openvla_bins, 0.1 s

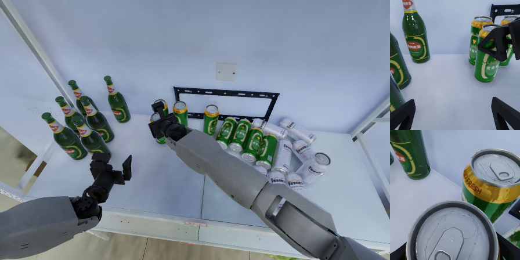R -157 -34 842, -47 -27 84, 84 -42 34, 67. L -275 99 698, 11 -61 78, 99 10 -6, 80. Base. Head 8 52. Camera 767, 0 -62 -79

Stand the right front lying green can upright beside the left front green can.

128 128 128 127 128 128 73 128 128 128 128 128 128 230 128 128 128 128 128
